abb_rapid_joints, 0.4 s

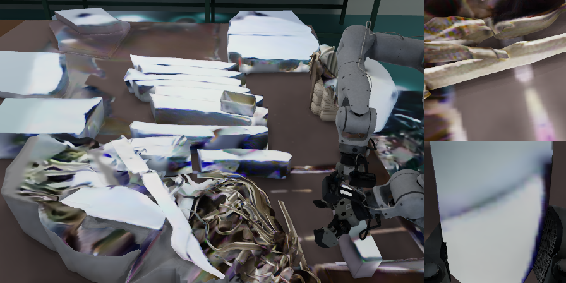R joints 16 -78 -25 -99 4 1 43, 337 104 65, 4 43 -90, 100 -10 -1, 57. L joints 88 -85 -94 -126 77 -6 -64, 464 248 113, 82 -12 -56, -12 -99 2, 121. Camera 695 974 864, 4 -82 -57, -100 -5 0
T_ROB_R: MoveAbsJ [16.0,-78.2,-24.7,-98.6,4.4,1.0,43.1], vmax, fine, tool0;
T_ROB_R: g_MoveTo 56.8;
T_ROB_L: MoveAbsJ [88.1,-84.6,-94.0,-126.5,77.1,-5.9,-63.8], vmax, fine, tool0;
T_ROB_L: g_MoveTo 120.6;

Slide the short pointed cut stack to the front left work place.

T_ROB_R: MoveAbsJ [15.7,-80.6,-23.9,-96.4,4.7,0.9,43.2], vmax, fine, tool0;
T_ROB_R: g_MoveTo 16.4;
